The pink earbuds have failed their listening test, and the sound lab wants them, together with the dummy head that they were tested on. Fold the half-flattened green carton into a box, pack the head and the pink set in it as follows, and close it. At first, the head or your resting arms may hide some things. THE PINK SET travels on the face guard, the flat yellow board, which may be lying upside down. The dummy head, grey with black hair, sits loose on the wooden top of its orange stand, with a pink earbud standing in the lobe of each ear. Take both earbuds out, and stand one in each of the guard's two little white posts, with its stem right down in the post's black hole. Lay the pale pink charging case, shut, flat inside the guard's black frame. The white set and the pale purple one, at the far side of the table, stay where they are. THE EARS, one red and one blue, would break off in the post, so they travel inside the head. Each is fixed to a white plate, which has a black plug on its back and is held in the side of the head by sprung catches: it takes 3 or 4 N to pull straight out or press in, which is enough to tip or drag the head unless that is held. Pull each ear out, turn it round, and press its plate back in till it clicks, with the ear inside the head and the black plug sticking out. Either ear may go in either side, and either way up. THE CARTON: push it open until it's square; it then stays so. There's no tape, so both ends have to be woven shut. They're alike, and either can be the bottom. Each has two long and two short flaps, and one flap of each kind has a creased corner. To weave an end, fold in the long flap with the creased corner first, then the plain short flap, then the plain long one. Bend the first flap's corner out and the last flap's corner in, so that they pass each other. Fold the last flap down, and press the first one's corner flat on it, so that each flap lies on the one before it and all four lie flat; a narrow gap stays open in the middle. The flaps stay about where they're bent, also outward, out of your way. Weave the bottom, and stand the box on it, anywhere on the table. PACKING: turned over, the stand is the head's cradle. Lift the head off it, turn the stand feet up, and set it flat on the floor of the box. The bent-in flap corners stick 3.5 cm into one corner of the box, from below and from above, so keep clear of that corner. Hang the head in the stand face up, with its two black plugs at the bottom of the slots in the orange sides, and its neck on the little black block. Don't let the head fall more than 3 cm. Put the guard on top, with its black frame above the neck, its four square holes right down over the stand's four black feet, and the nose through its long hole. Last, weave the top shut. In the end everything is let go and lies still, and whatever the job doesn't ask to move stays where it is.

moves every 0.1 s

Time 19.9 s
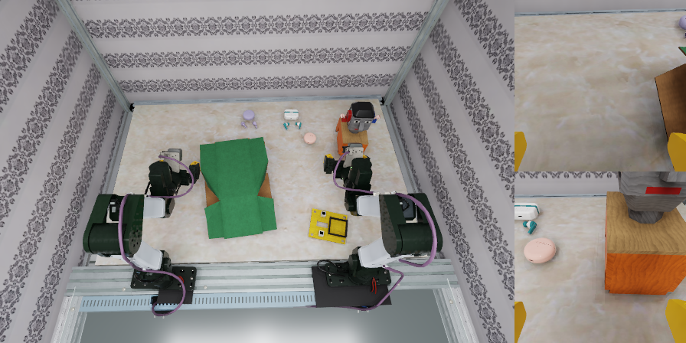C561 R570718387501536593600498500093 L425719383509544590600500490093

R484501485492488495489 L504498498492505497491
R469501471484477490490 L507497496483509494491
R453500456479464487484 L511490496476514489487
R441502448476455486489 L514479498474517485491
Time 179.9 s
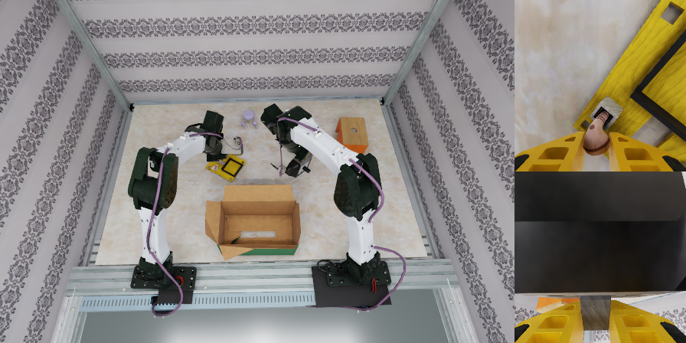C561 R535704383535589529427506569015 L461731401515591538504538408015

L500505499
L500505499
L500505498
L500505498
L500504499
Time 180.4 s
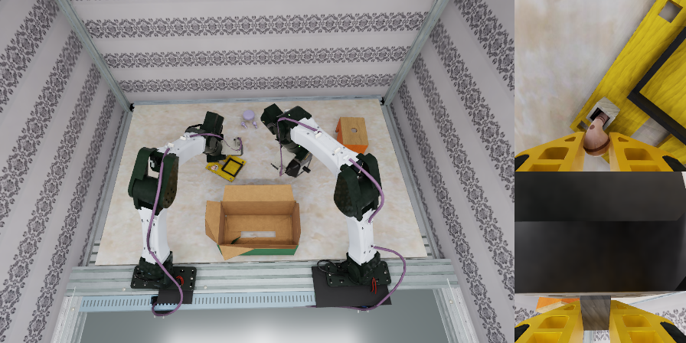C561 R535704383535589529427506569015 L461732401515591538504538408015

hold
hold
hold
hold
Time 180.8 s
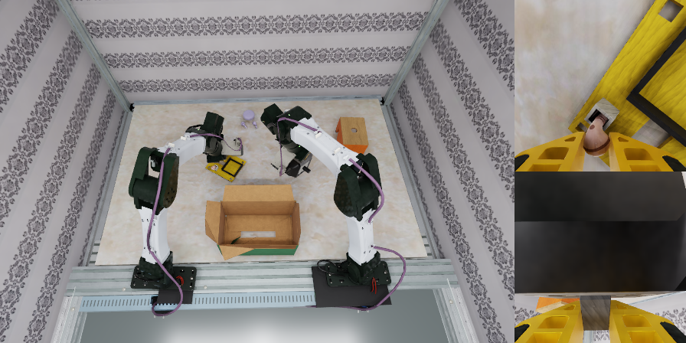C561 R535704383535589529427506569015 L461732401515591538504538407015

L500499500500501500514
hold
hold
L500499500500500500491
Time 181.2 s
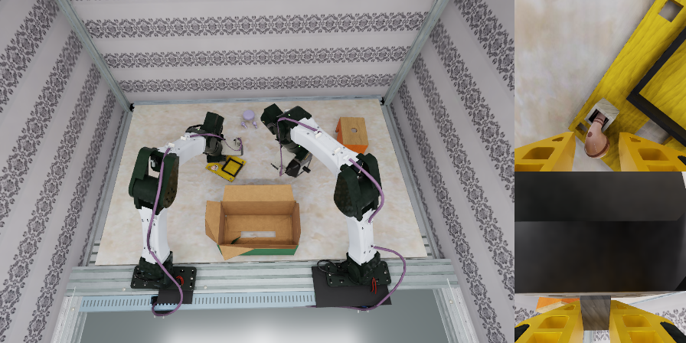C561 R535704383535589529427506569015 L461732401515591538504538407028

L500499500500500500491
L500499500500500500495
hold
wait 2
L500499500500500500507
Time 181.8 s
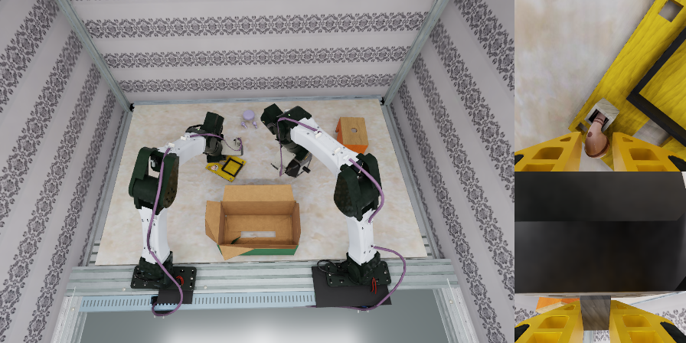C561 R535704383535589529427506569015 L461732401515591538504538407021

L500499500500500500507
hold
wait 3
L500487498
L499475496
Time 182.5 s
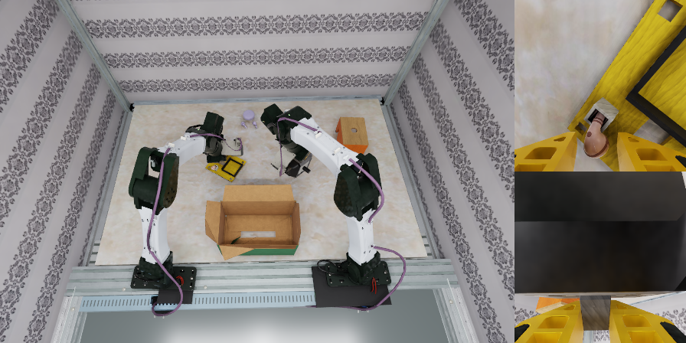C561 R535704383535589529427506569015 L461732401515592537503537407026

L499463495
L500450497
L521447495509514486500
L542450490516526473500
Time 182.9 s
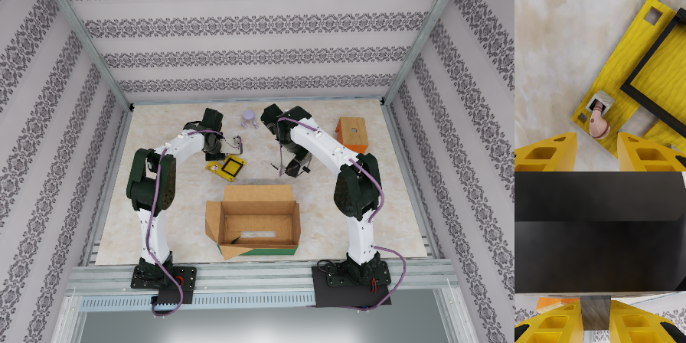C561 R535704383535589529427506569015 L462726399519591536500536407026

L560459484521539464508
L571467483524546460508
L577465487529550458508
L578458489534552457500
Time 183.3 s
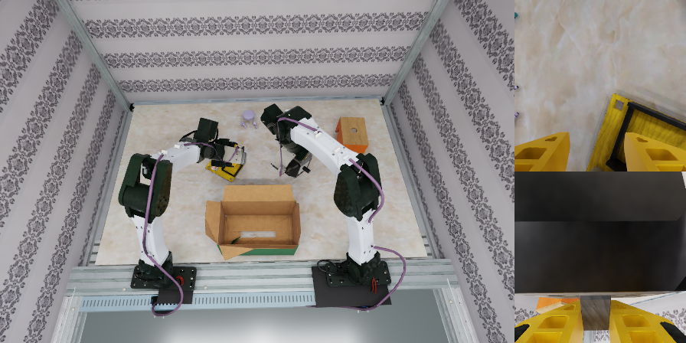C561 R535704383535589529427506569015 L478723392561572533482554418037

L577458488537554458506
L574466482537555460500
L569472475536556462506
L569466472537557462500
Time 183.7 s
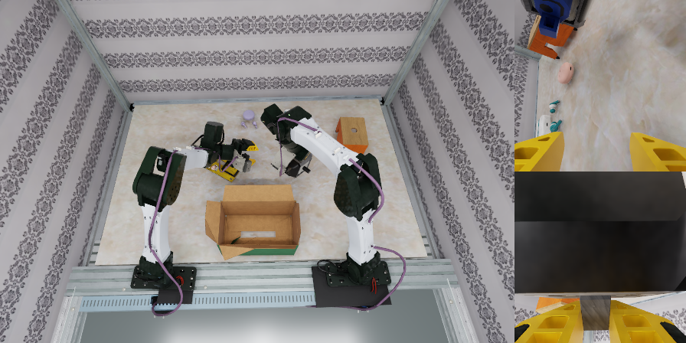C561 R535704383535589529427506569015 L497721390592537512474581448044

L550461479530542470500
L528463483522528479500
L511471486513516488500
L506479491508510492500
